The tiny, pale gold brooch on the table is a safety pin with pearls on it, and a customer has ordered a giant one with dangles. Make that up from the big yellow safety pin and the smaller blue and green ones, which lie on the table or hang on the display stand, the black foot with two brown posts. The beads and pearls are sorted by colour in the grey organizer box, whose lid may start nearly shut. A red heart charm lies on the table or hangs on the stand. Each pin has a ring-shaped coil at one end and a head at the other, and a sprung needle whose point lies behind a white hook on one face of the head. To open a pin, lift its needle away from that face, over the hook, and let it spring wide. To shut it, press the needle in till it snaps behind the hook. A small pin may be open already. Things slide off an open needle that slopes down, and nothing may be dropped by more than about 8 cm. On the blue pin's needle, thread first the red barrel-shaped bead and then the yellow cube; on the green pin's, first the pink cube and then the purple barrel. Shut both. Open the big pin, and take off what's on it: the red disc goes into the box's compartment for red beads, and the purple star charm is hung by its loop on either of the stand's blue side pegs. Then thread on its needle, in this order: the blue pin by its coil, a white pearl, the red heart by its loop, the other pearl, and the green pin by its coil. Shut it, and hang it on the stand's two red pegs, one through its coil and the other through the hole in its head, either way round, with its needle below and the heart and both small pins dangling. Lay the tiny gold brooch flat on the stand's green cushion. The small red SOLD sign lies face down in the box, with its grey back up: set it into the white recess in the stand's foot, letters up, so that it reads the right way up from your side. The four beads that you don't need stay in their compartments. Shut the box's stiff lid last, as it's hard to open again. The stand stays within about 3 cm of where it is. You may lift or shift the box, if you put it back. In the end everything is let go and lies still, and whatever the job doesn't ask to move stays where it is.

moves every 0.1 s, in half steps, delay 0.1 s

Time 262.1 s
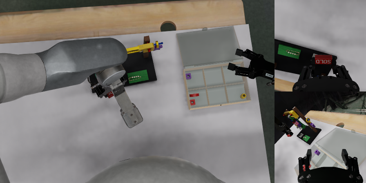C580 R568764322411524539546556569068e625691242 L482771300498600497413497450035e426655277

R521516516492506499500 L490518515514516505490
R519514514492506499500 L491516511512514505490
R523518514490506499500 L490518521516518506490e492522499
R522518516492506499500 L488520519514518505490e486528497
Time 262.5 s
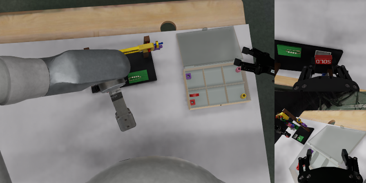C580 R574769325414527542550560562068e623693244 L480775305495599510407499463035e427657277

R511510509 L495514506506508501490
R509508507496502500500 L495510506506508501490
R511508507494504499500 L495508512508510503490
R511508509494504499500 L491510509506508505490e490520497
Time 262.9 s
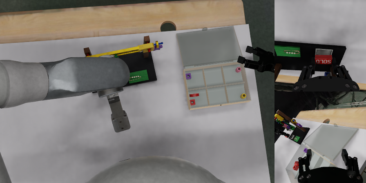C580 R577771327415530543552563558068e621695245 L479777307495598517404500471035e425660277

R509508507 L493508507506506503490e484524494
R507508507496502500500 L495510506506504501490
R507508507 L495508508506506501490
R509506507496502500500 L495508508506508503490
